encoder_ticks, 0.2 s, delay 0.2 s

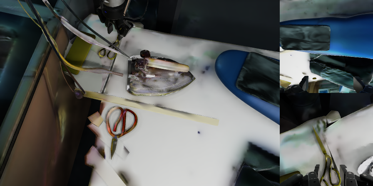R joints 68 -83 127 -133 -90 -14, 452 -349 67, 0 -1 -100, 15 99 0, 43. L joints 73 -127 111 -102 -82 -15, 370 368 436, 48 0 -88, 0 100 0, 88. Camera 948 -15 862, -38 -17 -91, -47 88 3
2818,1098,3490,530,1021,1891,43,2879,608,3314,887,1114,1876,88

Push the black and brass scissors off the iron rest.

2812,1155,3519,447,1025,1881,42,2879,608,3314,887,1114,1876,88
